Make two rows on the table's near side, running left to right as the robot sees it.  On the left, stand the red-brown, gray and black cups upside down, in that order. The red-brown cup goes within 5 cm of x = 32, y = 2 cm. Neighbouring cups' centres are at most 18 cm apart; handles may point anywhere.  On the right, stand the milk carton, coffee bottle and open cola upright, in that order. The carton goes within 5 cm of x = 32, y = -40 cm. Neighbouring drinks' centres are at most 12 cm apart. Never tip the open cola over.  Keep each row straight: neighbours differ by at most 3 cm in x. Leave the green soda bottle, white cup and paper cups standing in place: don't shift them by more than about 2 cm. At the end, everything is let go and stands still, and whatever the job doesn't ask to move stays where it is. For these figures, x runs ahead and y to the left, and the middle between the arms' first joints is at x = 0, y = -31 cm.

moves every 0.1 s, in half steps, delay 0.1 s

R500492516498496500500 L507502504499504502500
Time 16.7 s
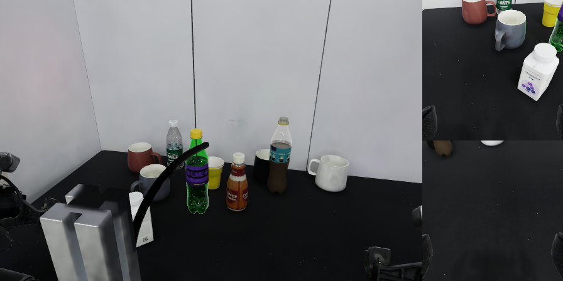C524 R568584323516554583598504478100 L422585358522555581596500473100

R500486533497494503500 L514504507495506505500
R500474560493488504470 L524508515492512508490
R498462581493486504470 L533510518490516511490
R495452604495484503483 L539510525488522511495
R493450619497482503500 L543510531488524511500
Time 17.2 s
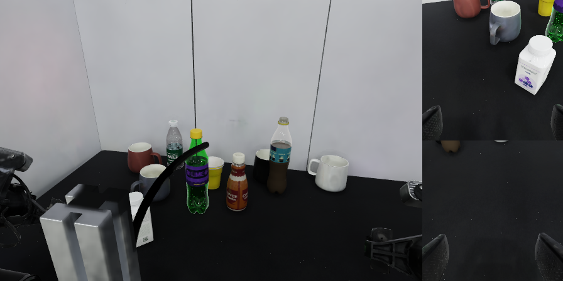C524 R568582331509559580599505485072 L425587359523560576594504467091

R489448637498482500500 L544512536488528511500
R485448648500482500500 L545512538490530511500
R481450662501486498500 L543512541489532507500
R481454670503486495500 L542514543491534506500
R474458676507486494500 L538516544490534502500
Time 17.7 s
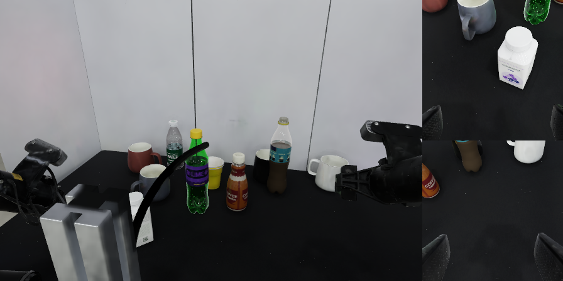C524 R565573359498563578600507497071 L432590366531571563585508449091

R472462678509488494500 L536516545492536502500
R470466677511488493500 L532514544495538497500
R469470675513490493500 L531516540495540495500
R469472664515490492500 L527514534496538493500
R469474656516492492500 L525514533496536493500
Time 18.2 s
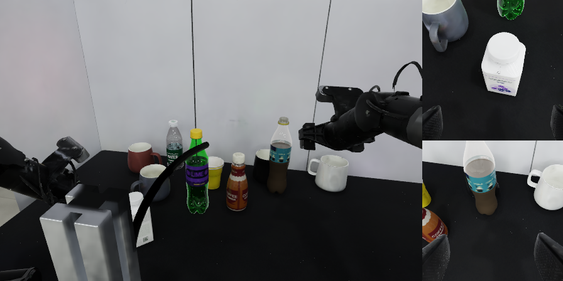C524 R559568395493561579600504505071 L438595375544575549570505429091

R473480639516492492500 L522512530498532490500
R474482626517494494500 L517512529500530490500
R478484602515494494500 L514508521500526490500
R482486583513496495500 L513504517500520492500
R490490550509498496500 L511500512500512494500
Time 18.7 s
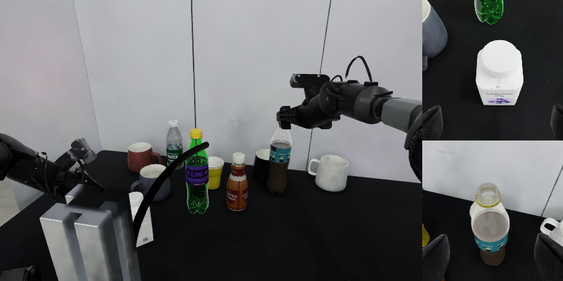C524 R554566420492555583600501509071 L440599381555574538556502417091

R494492526507498496500 L508496506500506494500
R499492513 L507494504500504494500
R500492510 L507494502
R500492508 L507496502
R500492508 L505496503
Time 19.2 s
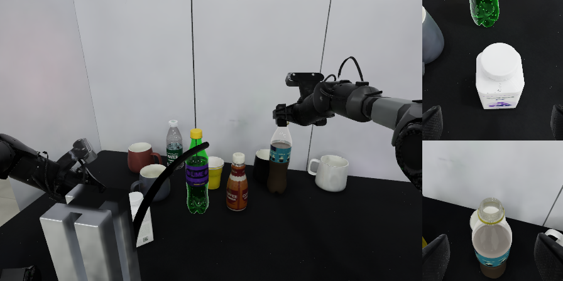C524 R553566425492553584599499510071 L441599382558573536551501414091

R500494506 L504496501
R499498504 L502496501
hold
hold
hold
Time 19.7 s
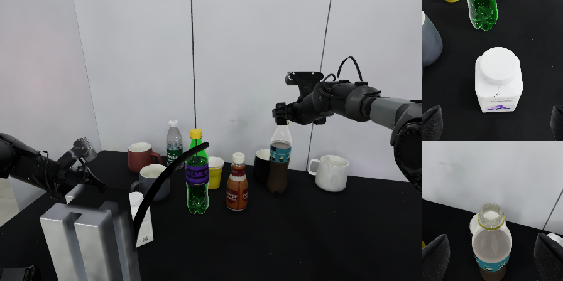C524 R553565426492552585599499511071 L442599383559572535551500414091

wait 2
R498504509 L509510504
R497510519 L518520506500502502500
R496518532 L529534516
R493524539 L536548520499500502500
R494526543 L538554521
R494526543 L539554523
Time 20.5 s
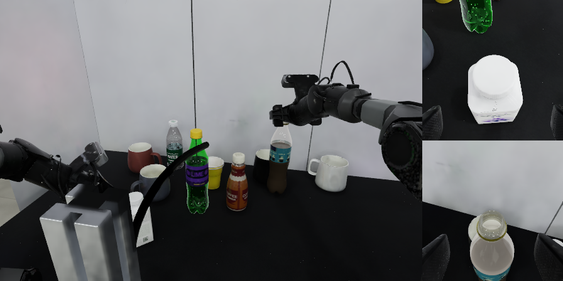C524 R552568432492552585599498511071 L447604385561572533548499412091

R496522540 L534550522
R497520536 L532546519
R497516530 L524538515
R498512523 L519532510
R500506516 L514526505
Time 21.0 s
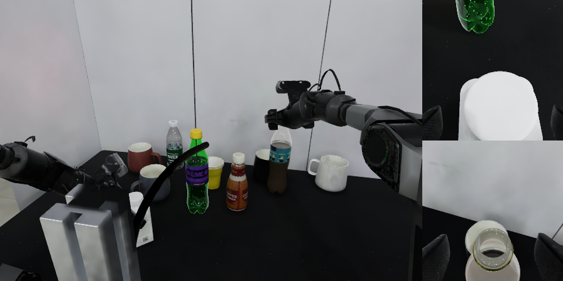C524 R551573440492552585599497511071 L454613389561573532549498413091

R499504513 L509522502
R500502506500502502460 L504516499500500502460
R500500502499502502460 L501512498500500502460
R500498500499502502460 L499510496500500502460
R500500500499500502464 L497510495499500504460
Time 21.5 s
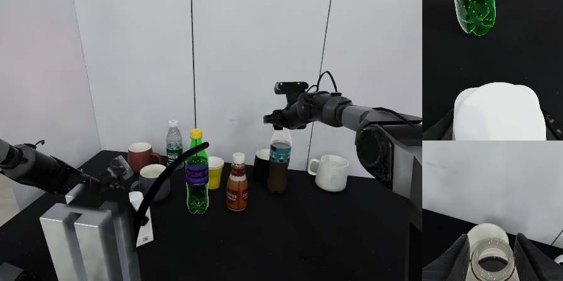C524 R551574442492552585599497511037 L456615391561572533549498413056

R501500498499500502470 L497510495499500504460
R501500498499502502470 L497508495499500504460
R501490498499502502470 L497498495499500504460
R501480498 L497486495
R501460498 L497468497
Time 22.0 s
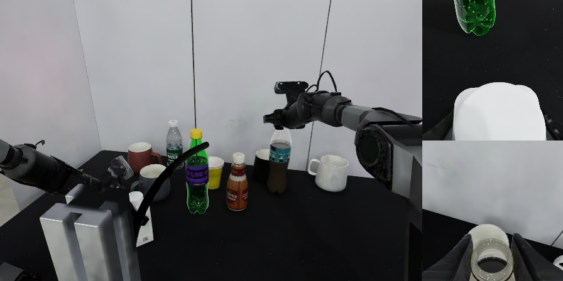C524 R551574442492552585599497511031 L456614391560572533549498413053

R501442496 L497450497
R501434496 L502440500
R500426498509500502490 L506438500505502497490
R498430499513500503490 L504456501505502497490
R498440500513500503490 L504468501
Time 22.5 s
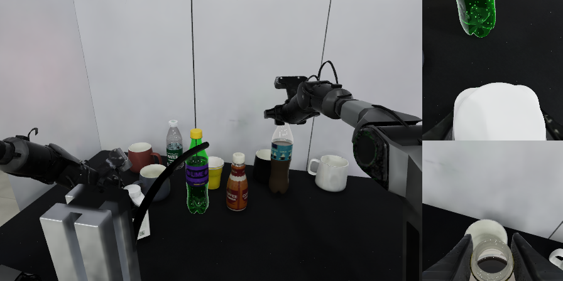C524 R551571442493557582599497511031 L455609390559575532550498413053

R498450500513500503490 L504476501
R498452499513498503490 L503476503
R498452499513498503490 L503476505506502499490
R498452500513500503490 L503476505506502499490
R500456500513500501490 L503482503
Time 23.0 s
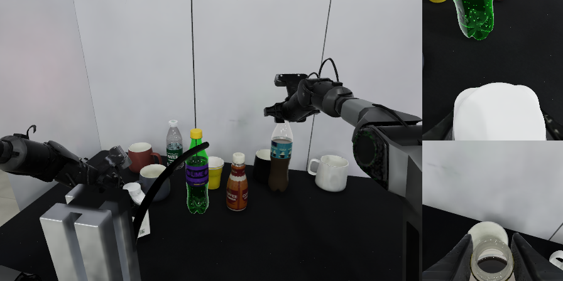C524 R551570442492557582599498511031 L455607390559574532549498413053

R502460500511500501490 L502490501
R500468500509500502490 L502496500
R500480500
R500490500
hold
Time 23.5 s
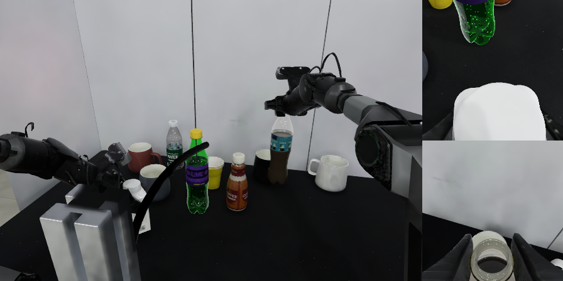C524 R551565442492553584599498511031 L456606390559573533549499413053

hold
hold
R508498475 L510496500
R516494449498502499490 L522492499501502498490
R522498433500502498490 L536490497501506498490
R530502429502504500490 L545490499502506500490
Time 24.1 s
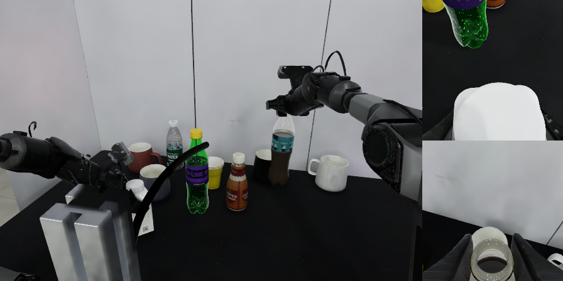C524 R551563437492553584599498511031 L459605389561573530546498411053

R536510429502506500490 L558488500502506500490
R538516431501506498490 L564492500500506502490
R540516430500508498490 L572494499500506502490
R540516428500508498490 L578494499500506502490
R542514428500508500490 L586494499500506502490
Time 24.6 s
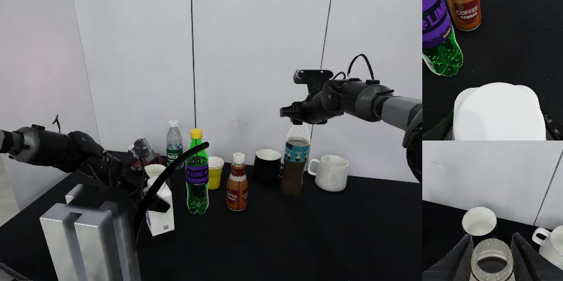C524 R557563421495552586600498507031 L473601386564572525538498408053

R544512429500508498490 L591494502502506501490
R545512431498510499490 L596496503502504501490
R545512431498510499490 L598496504502504501490
R545512433498512499490 L600498506504502499490
R545514433498512499490 L601500508504502499490
